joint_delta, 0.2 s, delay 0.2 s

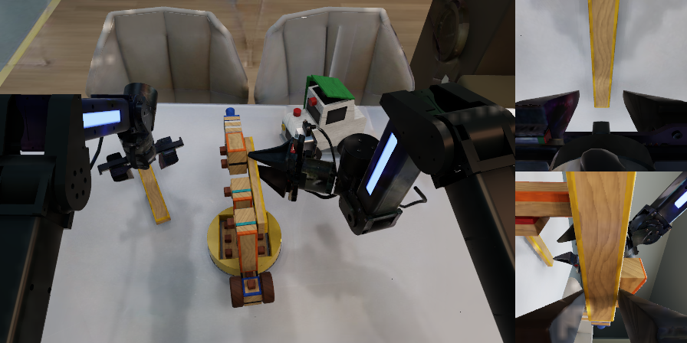R joints 9 152 69 84 -59 87, 462 -18 181, 37 93 0, 0 0 100, 31. L joints -9 161 123 -33 -9 -24, 573 208 58, 32 11 -94, -32 95 0, 58. Camera 5 27 702, 64 -7 -76, -11 -99 0

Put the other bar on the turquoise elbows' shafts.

R500500500500500500469 L504532530507502507499
